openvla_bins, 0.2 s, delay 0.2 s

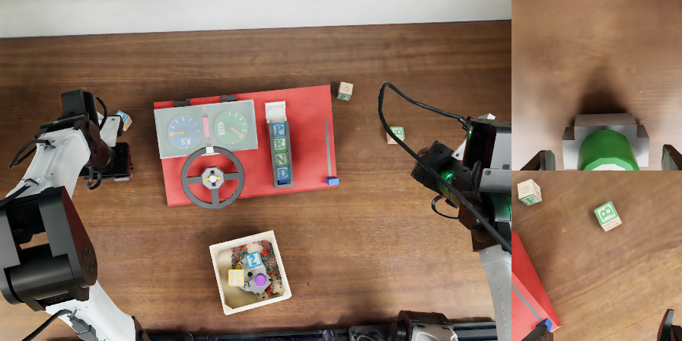R 304 -13 718, 4 -28 96, 88 46 10, 50. L -300 -3 918, -1 22 98, 100 -7 2, 51. Camera 895, 1 -36 -93

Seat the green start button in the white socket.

128 128 128 128 128 128 128 128 128 128 128 128 130 124
